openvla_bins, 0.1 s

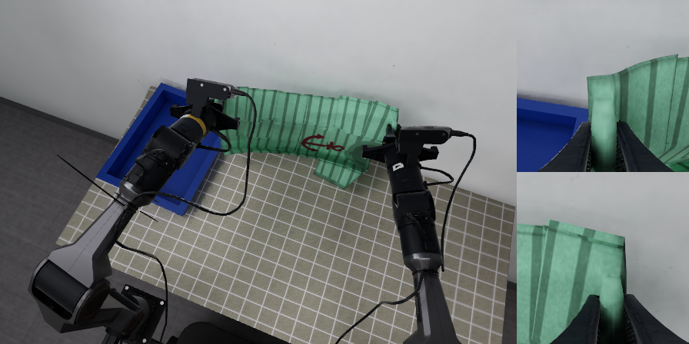R 296 -91 733, 13 -70 70, 99 3 -16, 12. L -92 -149 744, 24 -50 83, 96 22 -15, 12. Camera 953, 0 -39 -92

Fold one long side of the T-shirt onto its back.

128 128 128 128 128 128 0 128 128 128 128 128 128 0
